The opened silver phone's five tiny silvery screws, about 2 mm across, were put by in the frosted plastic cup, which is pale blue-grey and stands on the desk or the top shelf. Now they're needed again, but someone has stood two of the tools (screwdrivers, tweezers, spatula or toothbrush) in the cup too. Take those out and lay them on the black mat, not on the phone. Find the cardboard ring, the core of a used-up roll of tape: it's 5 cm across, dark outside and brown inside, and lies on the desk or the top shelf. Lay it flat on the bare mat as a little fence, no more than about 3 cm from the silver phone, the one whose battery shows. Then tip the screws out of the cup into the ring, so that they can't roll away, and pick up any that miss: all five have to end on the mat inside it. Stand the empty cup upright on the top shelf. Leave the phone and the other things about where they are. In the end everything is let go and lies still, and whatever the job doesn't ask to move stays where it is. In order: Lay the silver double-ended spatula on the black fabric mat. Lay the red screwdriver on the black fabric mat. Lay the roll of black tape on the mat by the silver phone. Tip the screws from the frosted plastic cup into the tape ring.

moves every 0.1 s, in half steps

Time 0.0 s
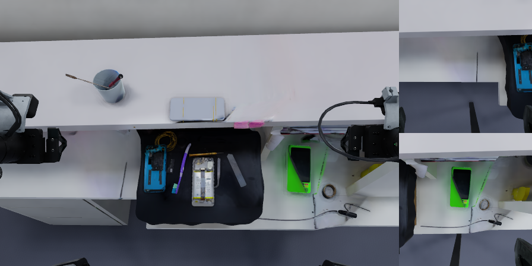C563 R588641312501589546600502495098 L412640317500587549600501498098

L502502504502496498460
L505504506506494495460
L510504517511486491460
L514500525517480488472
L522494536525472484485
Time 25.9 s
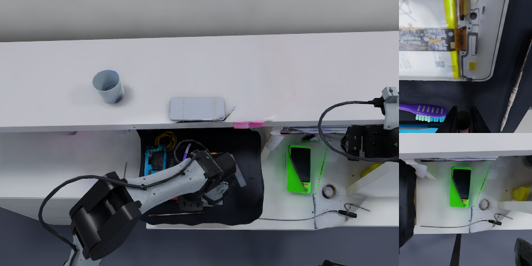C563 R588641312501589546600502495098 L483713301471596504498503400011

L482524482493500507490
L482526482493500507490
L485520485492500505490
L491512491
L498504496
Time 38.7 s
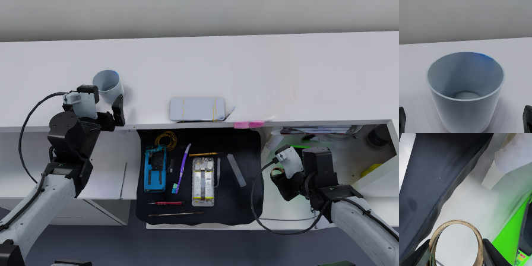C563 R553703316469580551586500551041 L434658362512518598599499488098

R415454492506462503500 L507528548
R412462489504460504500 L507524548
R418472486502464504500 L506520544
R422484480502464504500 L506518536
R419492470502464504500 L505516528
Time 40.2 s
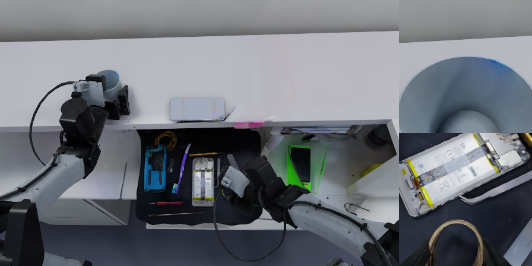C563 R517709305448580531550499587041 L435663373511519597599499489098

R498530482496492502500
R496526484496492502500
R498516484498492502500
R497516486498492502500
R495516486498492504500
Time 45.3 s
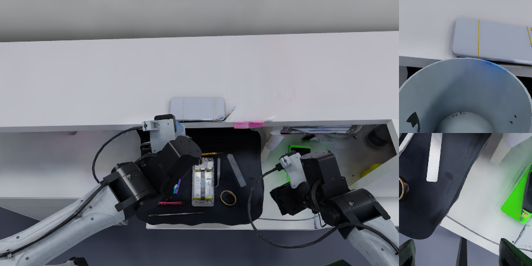C563 R554685301479588543592504538071 L484662325505561579599485505071

R588458515495552492500 L578554434479466474500
R580464514495546492500 L580558436479468474500
R572470515495542492500 L582564436479468474500
R557480510495532494500 L582566436478470476500
R545488506495524494500 L584572433476472476500
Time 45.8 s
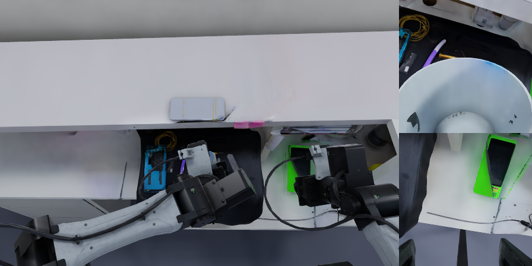C563 R568679301494590543599501511071 L504675310502573568595478521071

R527494505498514496500 L585574429474474476500
R515494509500508498500 L583576426470474479500
R509494509 L583578426468476479500
R507494509 L583580428466478477500
R505494510 L556576440462480480500
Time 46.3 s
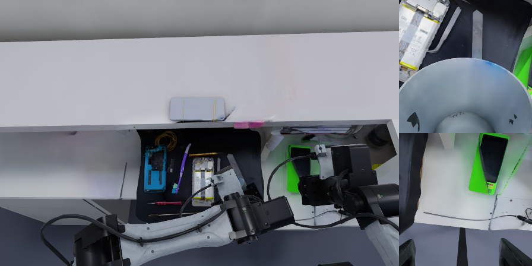C563 R570679301496591542600501507071 L524691296505584554588471537071

R505494510 L532570455460484480500
R505496508 L513550473460488478500
R505498506 L502538482462492478500
L481544490462496484500
L475536492462498484500
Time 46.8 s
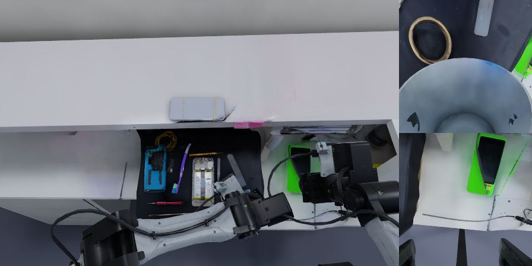C563 R570679302497591542600500506071 L530701292517592535581467548071

L477518492468500485500
L481502492475500486500
L483492490483502492500
L481490490489502495500
L481490494494502499500
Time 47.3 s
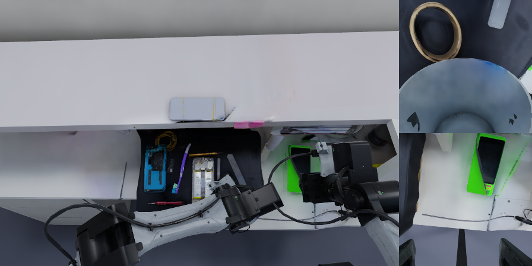C563 R570679302497591542600500506071 L529704292523594524578468553071

L481488496
L480488498
L480488500
L484490500
L488494501
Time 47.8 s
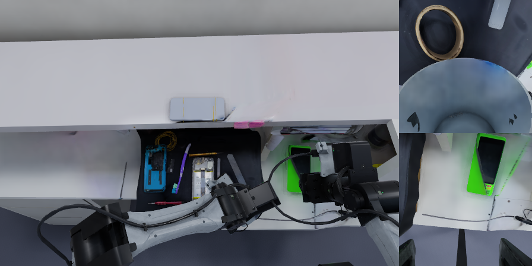C563 R570679302497591542600500506071 L528702292524594523578467553071

L492502499
L494504499
L496502498
hold
hold
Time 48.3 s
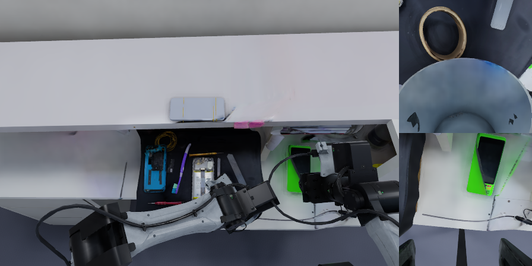C563 R570679302497591542600500506071 L527703291524595522578468553071

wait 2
L502500502493500495500
L502500504487502489500
L504502504480502484500
L510500503478502480500
L512498497476504480500
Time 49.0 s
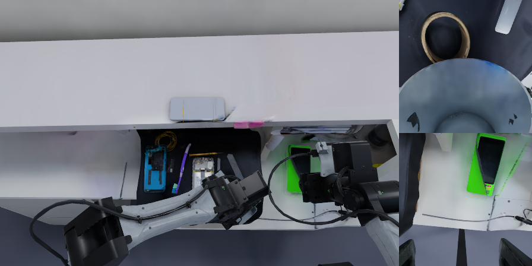C563 R570679302497591542600500506071 L526703293529595514576468557071

L514496495476504480500
L514496495478504482500
L514494495482504484500
L511494493485504485500
L509492493488504485500
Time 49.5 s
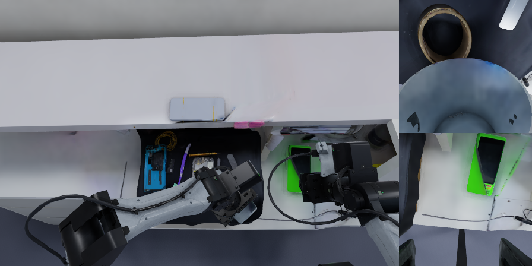C563 R570679302497591542600500506071 L527703294537593503573469560071

L510492495491502487500
L508492497491502489500
L510492497491502491500
L508494499493502491500
L510494499493502491500
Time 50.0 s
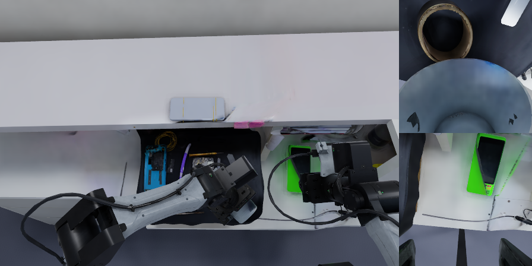C563 R570679302497591542600500506071 L526703294541591498572469562071

L508494499493502493500
L508494499495502492500
L508494499495502490500
L508494499495502490500
L508492499493502491500
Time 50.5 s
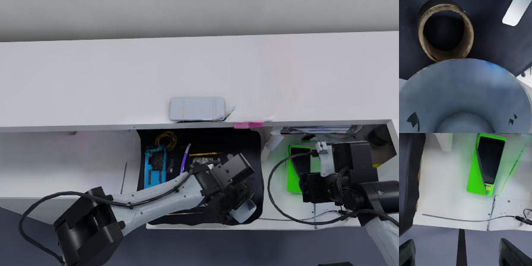C563 R570679302497591542600500506071 L526703294543590495571469563071

L508492499493502493500
L508492499495502490500
L508492499495502490500
L508494499495500490500
L508494499493500493500
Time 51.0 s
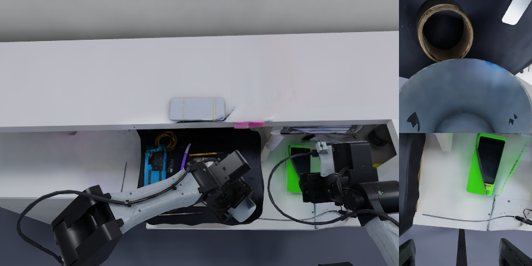C563 R570679302497591542600500506071 L526702294546588492570469564071

L508494499493502493500
L508492499493502493500
L508494499493502493500
L508494499493502491500
L508494499493502491500
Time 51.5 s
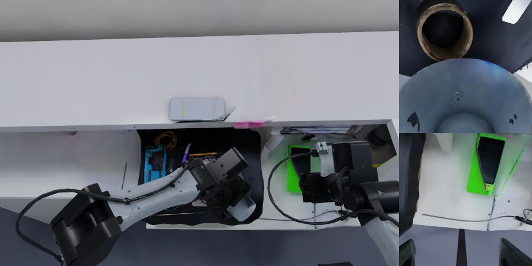C563 R570679302497591542600500506071 L526702294548587489570470565071

L508496499493500491500
L508494499493502493500
L508494497493502493500
L508494499493502493500
L508494499493502491500
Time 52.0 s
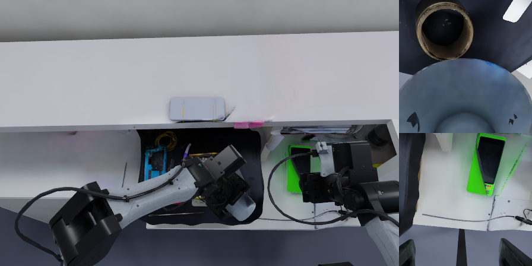C563 R570679302497591542600500506071 L526701295551585486569470566071

L506496499493500493500
L504498500493500493500
L504498500493500493500
L504496500493500493500
L504496500491500493500
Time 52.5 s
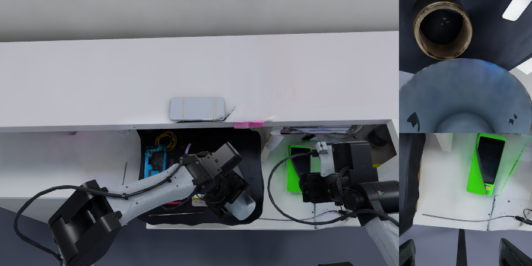C563 R570679302497591542600500506071 L526701295553583483568470567071

L504496500491500491500
L504496502491500491500
L502496500489500491500
L502496500489502491500
L502496500487502489500
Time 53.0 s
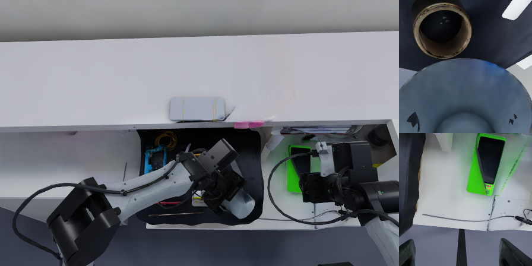C563 R570679302497591542600500506071 L525700296557579479566471569071

L502498500487502487500
L504500498489502491500
L503502494491502495500
L505502493494502497500
L504504496
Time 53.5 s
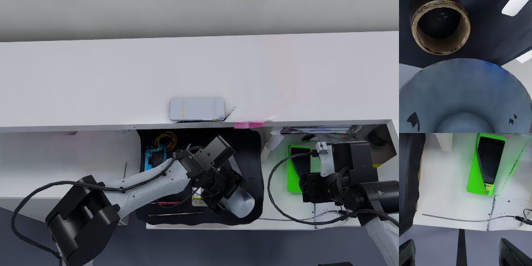C563 R570679302497591542600500506071 L525699296560576476565471570071

L504504498
L504506500
L502506500
L502508502
L500508502
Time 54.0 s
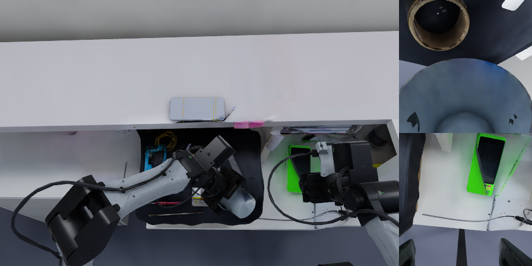C563 R570679302497591542600500506071 L526699296561575475565471570071

L500508502
L500508500
L500508500
L500506500
hold
hold
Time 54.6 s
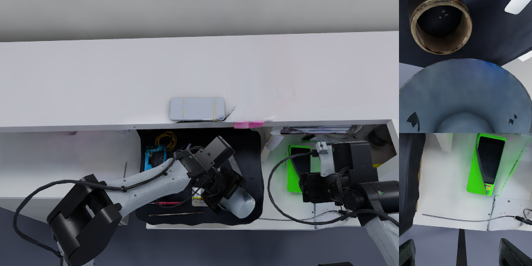C563 R570679302497591542600500506071 L525700296561575475565471570071

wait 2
L504478504502500498500
L507454505504500496500
L509440505510500499500
L515428505518500502500
L517442504529500511500
L520458500540500518500
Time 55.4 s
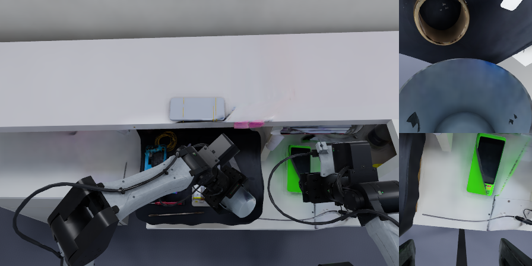C563 R570679302497591542600500506071 L526697295555580477567474569071

L522470498547500524500
L517478504551498527500
L515480511553496529500
L513484513553496531500
L514490515553494531500
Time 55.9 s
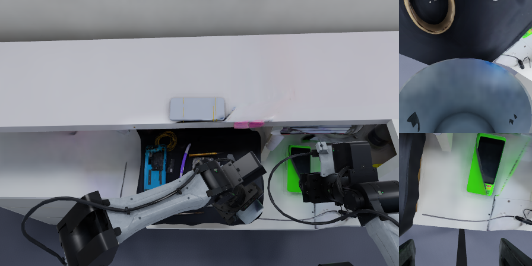C563 R570679302497591542600500506071 L530695291539592498575469559071

L510496515553494533500
L506496516549494531500
L508492517549494527500
L504486520542494520500
L500482518536494517500
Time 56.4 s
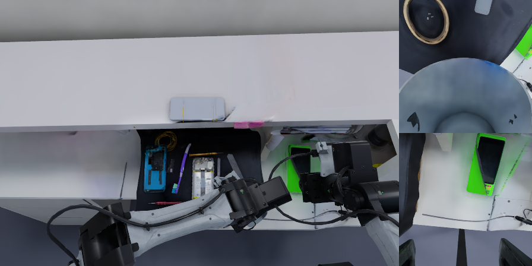C563 R570679302497591542600500506071 L532697290522596520581471551071

L498480518525496510500
L500480516519496504500
L501482512514498503500
L501482510512498503500
L503484508510498501500
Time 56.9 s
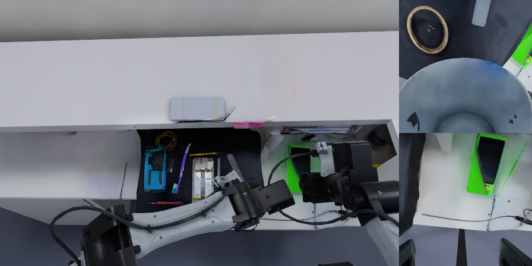C563 R570679302497591542600500506071 L531696292519595526581470551071

L503484506510498501500
L502488504508500501500
L500492502
L500496502
hold
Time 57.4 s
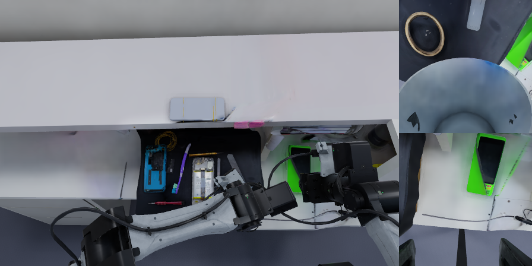C563 R570679302497591542600500506071 L532694293518594530581469550071

hold
hold
hold
L490490505502500502500
L481478514506502501500
L465462532515504505500
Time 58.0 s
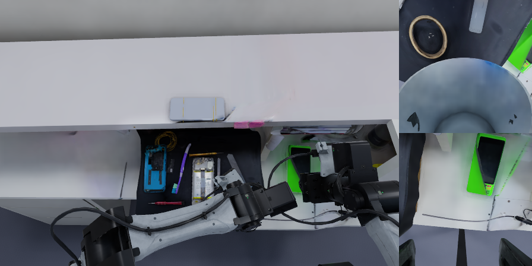C563 R570679302497591542600500506071 L530694293516594531582470549071

L448446547521506508500
L426420568529510513500
L410404585536510515500
L401398594542512518500
L397402593542514522500
